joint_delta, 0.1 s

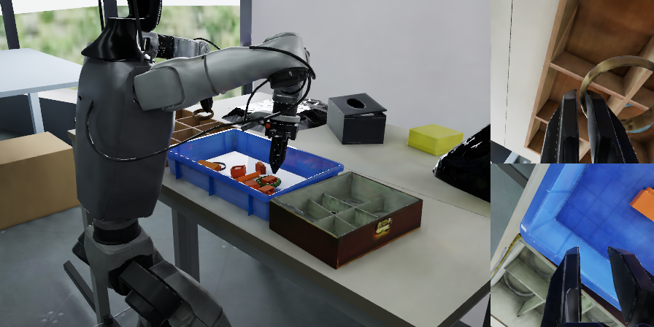R joints -107 -70 108 -13 21 5 76, 226 -164 93, -21 -4 -98, 76 62 -19, 21. L joints -91 65 -87 24 -19 38 -61, 368 266 100, 25 10 -96, -89 -36 -27, 5. Camera -386 -800 454, 59 71 -37, 77 -64 0

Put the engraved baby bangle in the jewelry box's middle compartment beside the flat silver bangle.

R486668440537600682450501 L531505507639515401532495
